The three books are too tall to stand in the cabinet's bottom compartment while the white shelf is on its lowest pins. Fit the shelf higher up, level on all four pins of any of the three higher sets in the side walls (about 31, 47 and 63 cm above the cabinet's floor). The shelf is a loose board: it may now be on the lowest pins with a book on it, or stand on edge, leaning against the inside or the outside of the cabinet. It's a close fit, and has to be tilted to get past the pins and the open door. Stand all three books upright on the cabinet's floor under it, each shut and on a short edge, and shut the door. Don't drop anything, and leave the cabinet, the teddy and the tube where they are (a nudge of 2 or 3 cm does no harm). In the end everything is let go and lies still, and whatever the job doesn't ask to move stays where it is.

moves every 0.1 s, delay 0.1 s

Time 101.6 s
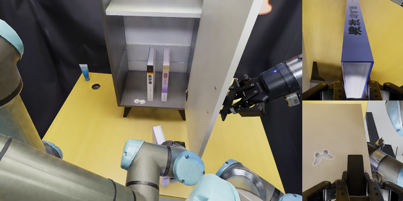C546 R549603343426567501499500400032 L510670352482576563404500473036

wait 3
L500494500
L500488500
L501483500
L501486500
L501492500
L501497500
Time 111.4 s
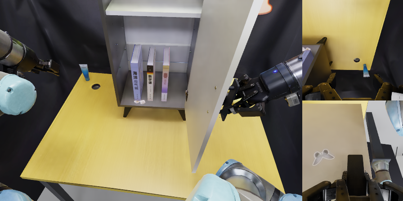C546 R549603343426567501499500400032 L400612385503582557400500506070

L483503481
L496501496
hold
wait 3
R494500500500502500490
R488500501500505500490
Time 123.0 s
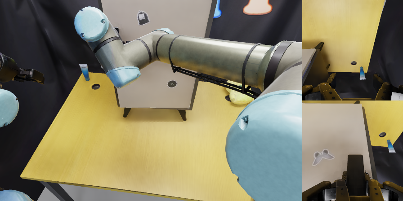C546 R466603418499567574400500499032 L396613380504582557400500507070

R500501504
R500501503500501500490
R500501503
R500501503500502500490
R500501503
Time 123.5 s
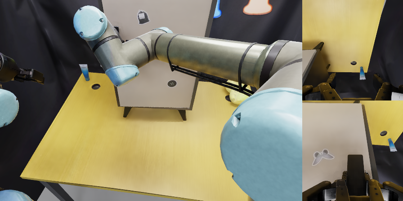C546 R466603419501567574400500501032 L396613380504582557400500507070

R500501503
R500501503500501500490
R499501503
R500501503499502500490
R500501502
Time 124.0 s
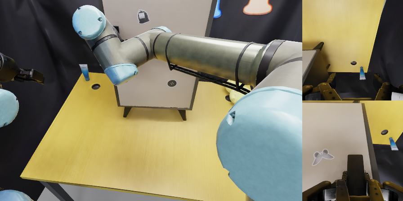C546 R466603421502567574400500503032 L396613380504582557400500507070

R500501502
R499501503
R499501503500501500490
hold
hold
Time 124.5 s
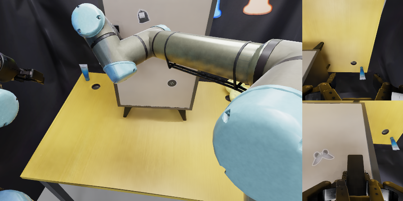C546 R466603422503567574400500504032 L396613380504582557400500507070

hold
hold
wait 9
R500501499500500499528
R500501499500500499528
R499501499500500499528
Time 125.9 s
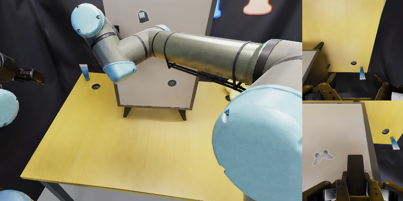C546 R466603422503567574400500504039 L396613380504582557400500507070

R500500500500500500520
R500500500500500500508
hold
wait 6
R500496496
R500492491
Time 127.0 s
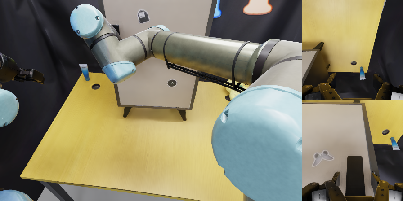C546 R466603421503567574400500504060 L396613380504582557400500507070

R499489487
R498489487
R498489487
R499493492
R498492491
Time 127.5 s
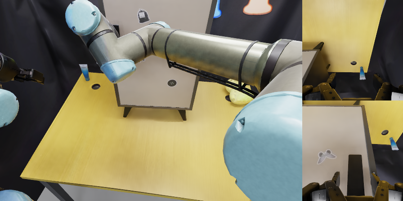C546 R466598416503567574400500504060 L396613380504582557400500507070

R498492491
R498489487
R499488487
R498488487
R498492492
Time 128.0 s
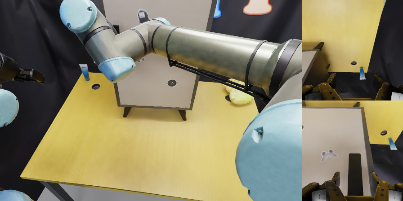C546 R466594411503567574400500504060 L396613380504582557400500507070

R498497496
R499499499
hold
hold
hold
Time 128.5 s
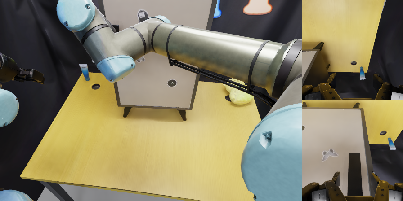C546 R465593411503567574400500504060 L396613380504582557400500507070

hold
hold
hold
hold
hold
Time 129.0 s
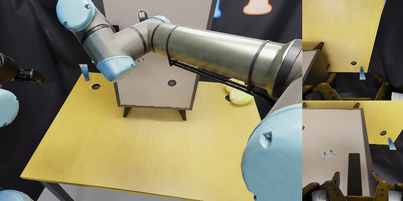C546 R465593410503567574400500504060 L396613380504582557400500507070

hold
hold
hold
hold
hold
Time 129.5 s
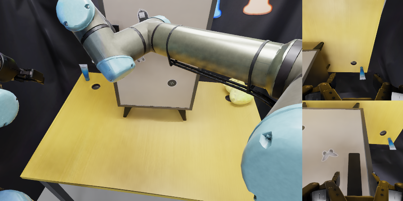C546 R465593410503567574400500504059 L396613380504582557400500507070

done
